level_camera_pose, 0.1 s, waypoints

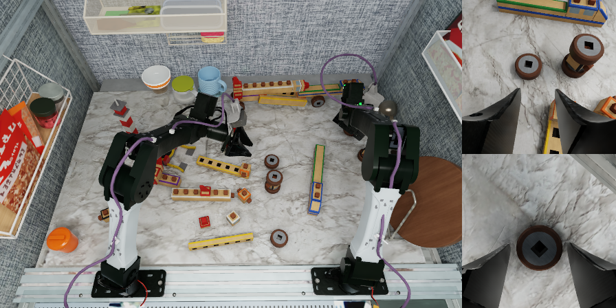R 431 838 640, 54 70 47, 65 1 -76, 70. L 42 757 503, 94 30 -14, -12 -9 -99, 40. Camera 859, -2 84 54, 100 2 0
R608709410554570547565501424070 L510689376594530486488491401040

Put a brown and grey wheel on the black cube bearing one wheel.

R608709410554570546564501424070 L510689376594531486489491401040
